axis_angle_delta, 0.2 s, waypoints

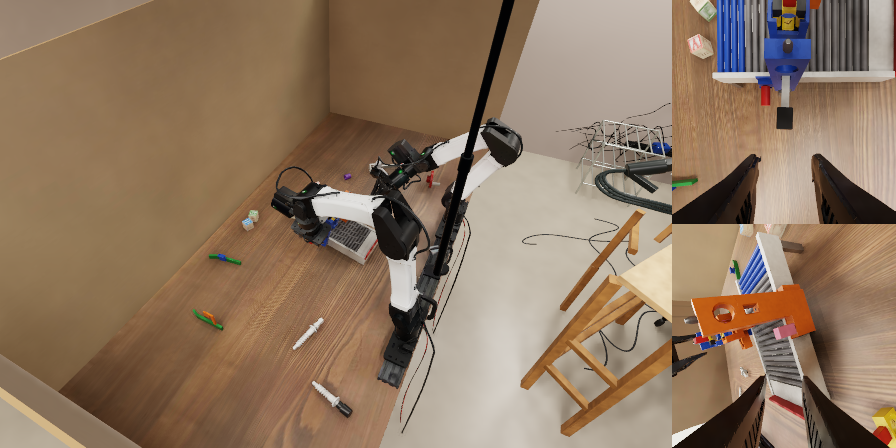R 271 -140 120, 52 66 -55, -20 -53 -82, 27. L 353 140 166, 14 -42 -89, -98 6 -18, 37. Camera -65 832 1046, 31 -62 -72, -90 -44 0

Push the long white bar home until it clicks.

right position: 0.0 0.0 0.0; gripper: 2.7
left position: 0.2 -1.1 -0.5; rotation: -0.85 -0.18 -0.50 4.1; gripper: 3.8
